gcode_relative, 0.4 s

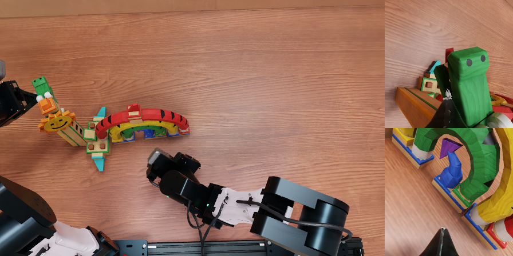R 247 98 60, 74 44 -51, 66 -62 43, 0. L 346 390 230, 52 -41 -75, 18 -80 57, 0. Camera 19 24 908, 34 1 -94, -2 -100 -1

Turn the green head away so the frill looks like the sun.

T2 G91 G1 X3.7 Y-9.5 Z-2.6 A-3.5 B0.7 C-0.9 S0.0
